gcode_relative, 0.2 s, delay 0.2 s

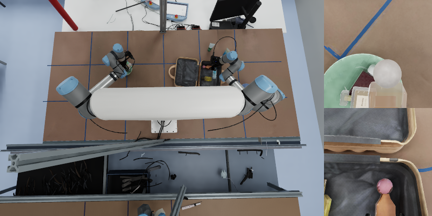R 525 -485 82, 18 28 -94, 98 -16 14, 43. L 498 379 126, -13 4 -99, -77 -63 8, 47. Camera -175 29 1620, 18 0 -98, -3 -100 0

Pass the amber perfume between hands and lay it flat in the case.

T1 G91 G1 X-2.1 Y38.6 Z22.4 A7.6 B5.2 C-1.3 S43.5
T2 G91 G1 X-0.3 Y-49.0 Z17.1 A-10.1 B0.1 C1.1 S6.7
